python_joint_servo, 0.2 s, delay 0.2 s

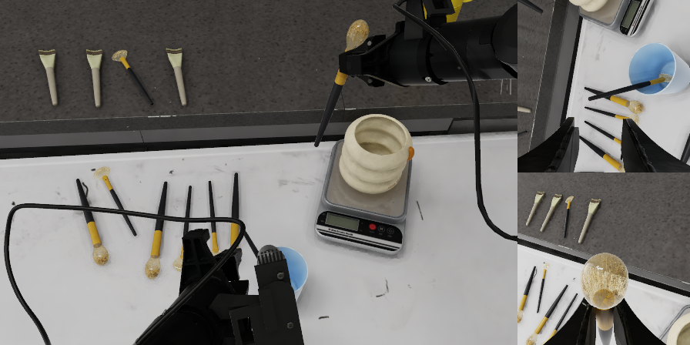R joints 6 99 -94 40 50 -28, 461 -139 317, 60 56 -57, 46 -83 -32, 13. L joints -73 78 -54 56 49 -21, 233 12 222, 73 -28 -62, -67 -16 -72, 29. Camera 8 -8 717, 59 -2 -81, -4 -100 0
right.servo_j([0.096, 1.722, -1.648, 0.707, 0.874, -0.493])
right.gripper.move(0.013)
left.servo_j([-1.268, 1.361, -0.936, 0.969, 0.847, -0.359])
left.gripper.move(0.029)

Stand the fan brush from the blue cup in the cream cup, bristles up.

right.servo_j([0.021, 1.718, -1.608, 0.617, 0.796, -0.653])
right.gripper.move(0.000)
left.servo_j([-1.285, 1.453, -1.024, 0.947, 0.919, -0.025])
left.gripper.move(0.030)
